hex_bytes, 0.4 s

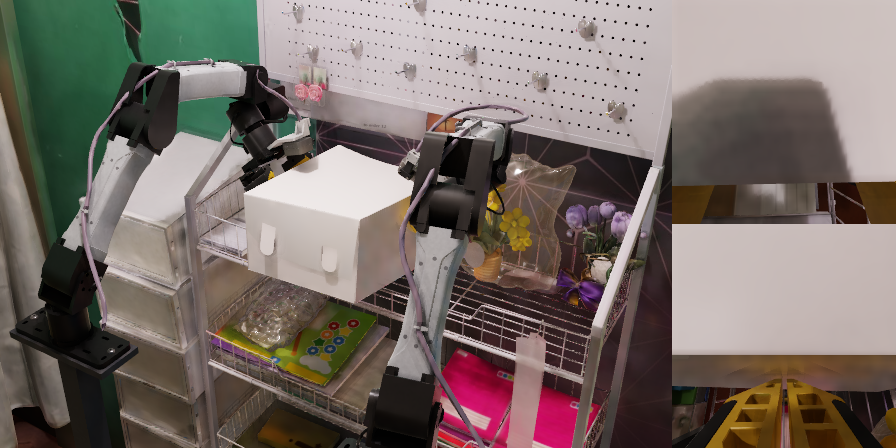R 128 707 1280, -64 69 34, 51 5 86, 2. L -85 711 1404, 53 74 -43, -53 -11 -84, 94. Camera 834, 0 49 87, 100 1 0

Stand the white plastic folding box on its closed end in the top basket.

84381B7AB7AC8077F2FB18138087C88257E17FE000
